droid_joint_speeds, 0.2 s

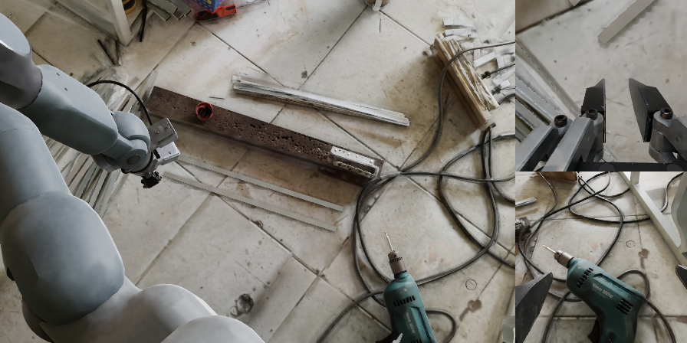R joints -113 71 28 122 13 -14 2, 301 -205 229, 80 14 -58, 16 -99 -3, 101. L joints -1 -15 105 -97 -92 17 -14, 179 432 63, 1 -1 -100, -24 -97 1, 20. Camera 110 35 1441, 17 17 -97, 70 -71 0

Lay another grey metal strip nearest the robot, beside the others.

[0.00, 0.00, 0.00, 0.00, 0.00, 0.00, 0.00, 0.00, 0.06, 0.18, 0.00, 0.06, -0.22, -0.12, 0.08, 0.81]
